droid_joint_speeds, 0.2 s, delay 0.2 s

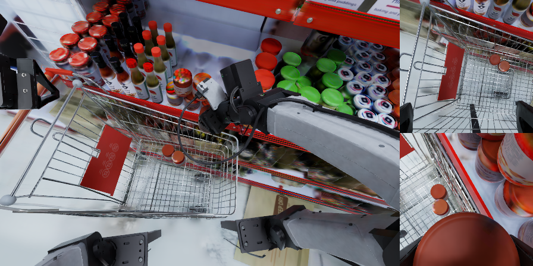R joints 19 85 52 -23 -11 -19, 340 -78 105, 46 35 -82, 65 -76 4, 63. L joints 11 76 99 -83 6 12, 276 264 319, 49 -1 -87, -5 -100 -1, 87. Camera 56 6 562, 44 -10 -89, -11 -99 5

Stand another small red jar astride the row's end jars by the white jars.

[-0.25, 0.22, 0.42, -0.24, -0.04, -0.06, 0.59, 0.00, 0.00, 0.00, 0.00, 0.00, 0.00, 0.12]
